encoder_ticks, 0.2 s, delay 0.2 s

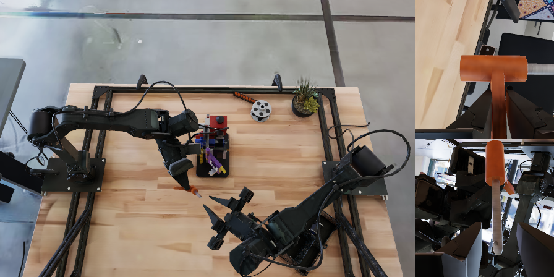R joints 36 113 92 -27 67 -149, -140 13 245, 60 75 -30, -80 55 -24, 23. L joints 10 93 67 -36 56 -34, -83 82 197, -77 -39 -50, -43 -26 87, 8. Camera -300 14 1030, 41 1 -91, 1 -100 0
2457,3335,3094,1742,2814,353,23,2158,3107,2814,1636,2681,1658,8

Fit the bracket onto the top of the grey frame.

2446,3341,3097,1763,2806,338,24,2158,3107,2814,1636,2681,1658,0
